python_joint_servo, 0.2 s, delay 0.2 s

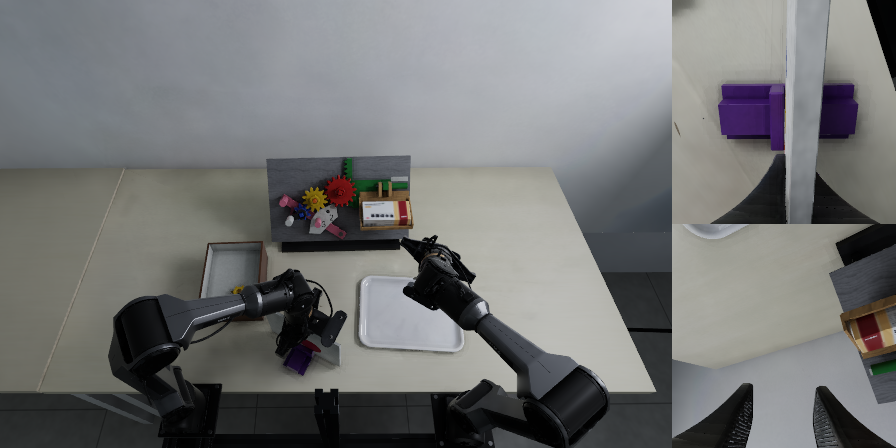R joints 44 72 -49 -46 51 -90, 307 -239 230, 69 -21 -70, 44 88 17, 37. L joints -61 94 -59 -1 60 58, 151 58 112, 0 0 -100, -90 43 0, 6. Camera -168 -41 1030, 56 3 -83, 4 -100 -1
right.servo_j([0.760, 1.259, -0.847, -0.804, 0.897, -1.573])
right.gripper.move(0.037)
left.servo_j([-1.064, 1.647, -1.035, -0.012, 1.049, 1.018])
left.gripper.move(0.006)

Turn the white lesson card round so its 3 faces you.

right.gripper.move(0.038)
left.servo_j([-1.075, 1.638, -1.029, 0.000, 1.041, 1.662])
left.gripper.move(0.000)
